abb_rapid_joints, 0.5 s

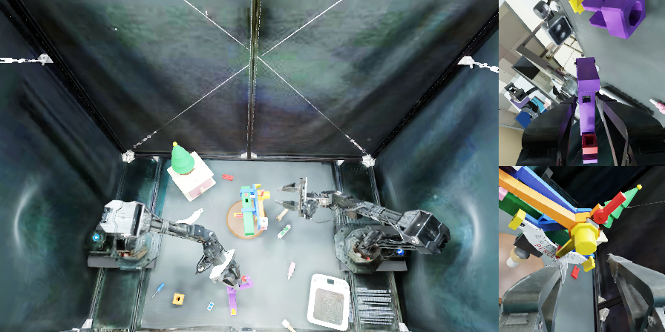R joints -43 -17 58 -57 -47 -5, 153 -108 235, 9 98 -16, 72 5 70, 42. L joints -1 12 36 88 -44 80, -156 35 116, -69 -49 -52, 70 -32 -64, 17. Camera -217 19 1256, 44 -1 -90, 1 -100 2
T_ROB_R: MoveAbsJ [-43.3,-16.9,57.8,-56.7,-46.8,-5.1], vmax, fine, tool0;
T_ROB_R: g_MoveTo 41.8;
T_ROB_L: MoveAbsJ [-0.9,11.9,36.0,87.7,-44.1,79.9], vmax, fine, tool0;
T_ROB_L: g_MoveTo 17.3;

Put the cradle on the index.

T_ROB_R: MoveAbsJ [-40.4,-12.7,55.0,-52.4,-46.1,-7.9], vmax, fine, tool0;
T_ROB_R: g_MoveTo 42.0;
T_ROB_L: g_MoveTo 0.0;
